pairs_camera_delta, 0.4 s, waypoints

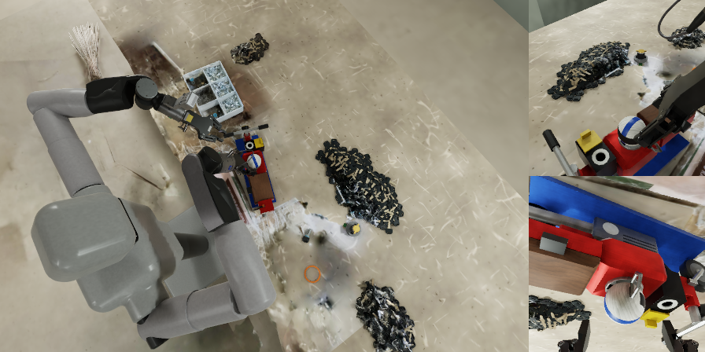R -61 -48 900, 37 -9 92, -62 -77 18, 70. L -151 -141 900, 79 41 45, -34 91 -23, 25. Camera 1046, 1 -24 -97

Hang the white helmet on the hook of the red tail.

R: position x=-2 y=-12 z=+3 rotation rx=-0.3 ry=+5.3 rz=+19.0 | L: position x=+0 y=+0 z=+0 rotation rx=+0.0 ry=+0.0 rz=+0.1 grip=+1
